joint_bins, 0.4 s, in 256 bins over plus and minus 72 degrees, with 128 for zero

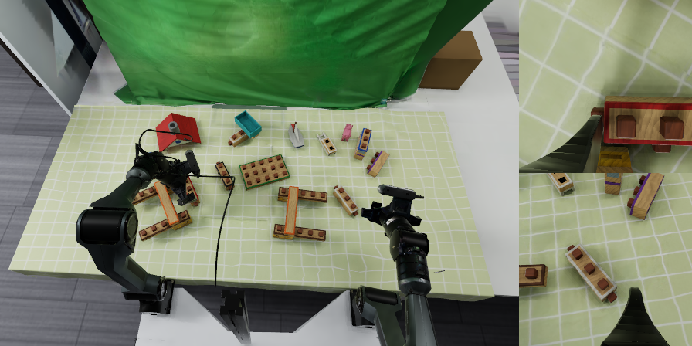R joints -8 49 -30 1 33 -1, 243 -332 168, 66 -10 -75, -13 -99 2, 44. L joints 0 98 -57 -18 46 74, 324 256 48, 12 -22 -97, -87 -49 0, 99. Camera -83 -6 977, 45 3 -89, 5 -100 0

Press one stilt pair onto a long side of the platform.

128 128 128 128 128 128 117 123 125 109 128 146 121 254
